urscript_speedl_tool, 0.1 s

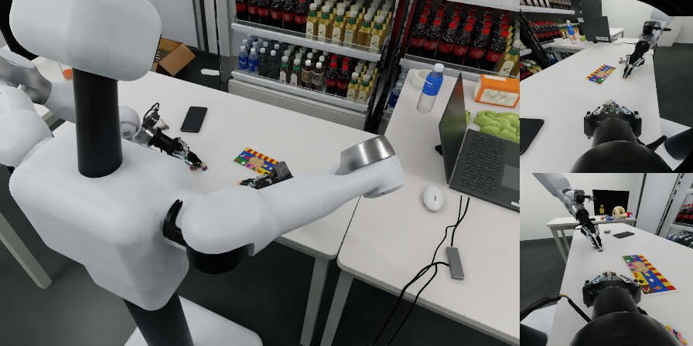R -60 969 909, -65 49 58, 66 0 75, 10. L -215 960 994, 76 65 -5, -7 0 -100, 18. Camera 978, 0 71 70, 100 0 0

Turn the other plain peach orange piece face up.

speedl(in_tool([0.000, 0.000, 0.000, 0.00, 0.00, 0.00]), a=5) # right
rq_move(227) # right
speedl(in_tool([0.000, 0.000, 0.000, 0.00, 0.00, 0.00]), a=5) # left
rq_move(212) # left
